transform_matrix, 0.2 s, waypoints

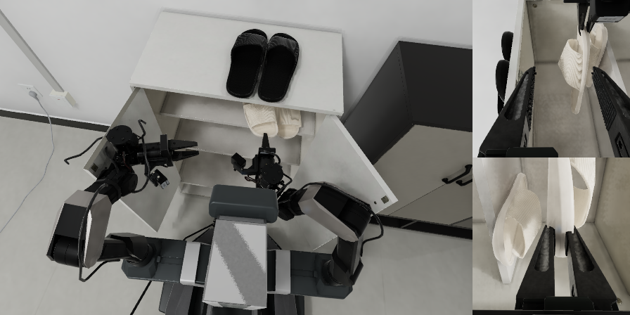R 346 -54 -151, 100 5 0, 0 0 100, 10. L 246 148 -84, 22 -97 -3, 0 3 -100, 47. Camera -113 10 576, 46 3 -89, 9 -100 2
right matrix: -0.047 -0.004 0.999 0.346 0.999 0.002 0.047 -0.054 -0.002 1.000 0.004 -0.151; gripper: 0.010
left matrix: -0.974 0.005 0.225 0.246 -0.225 0.031 -0.974 0.148 -0.011 -1.000 -0.029 -0.084; gripper: 0.047

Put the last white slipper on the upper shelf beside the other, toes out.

right matrix: 0.101 0.007 0.995 0.354 0.995 0.012 -0.101 -0.033 -0.013 1.000 -0.006 -0.174; gripper: 0.000
left matrix: -0.975 0.005 0.224 0.246 -0.223 0.031 -0.974 0.148 -0.011 -1.000 -0.029 -0.084; gripper: 0.048
